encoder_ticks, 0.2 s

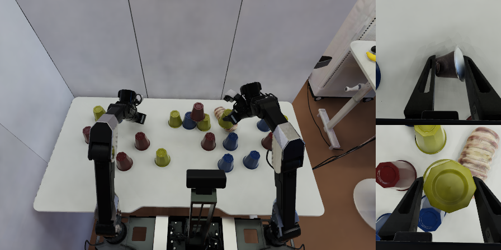R joints 18 123 -120 53 19 -26, 442 -137 153, 40 44 -80, 75 -66 1, 55. L joints -4 127 -99 30 -7 12, 494 279 38, 47 -16 -87, -31 -95 1, 32. Camera -149 50 962, 55 -1 -83, 1 -100 2
2247,3447,678,2650,2260,1756,55,2006,3491,924,2393,1970,2185,32

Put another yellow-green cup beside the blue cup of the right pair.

2177,3471,650,2682,2302,1689,40,1990,3497,911,2400,1978,2184,7
